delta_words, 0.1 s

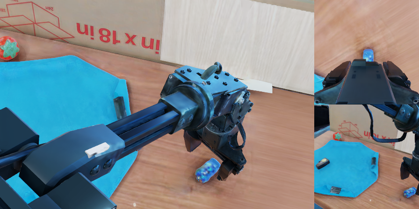R 74 539 263, 0 100 0, 68 0 -73, 50. Camera 589, 0 84 54, 100 0 0

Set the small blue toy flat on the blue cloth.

R right 1 down 14 near 3 tipaway 0
